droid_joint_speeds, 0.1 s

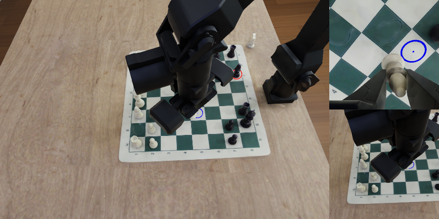R joints 15 89 54 -57 0 64, 232 66 58, -4 -1 -100, -75 -66 3, 12. Camera 271 289 475, 6 -48 -88, -100 2 -7

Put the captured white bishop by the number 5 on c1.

[-0.92, 0.53, 0.58, -0.07, 0.00, -0.74, 0.92]
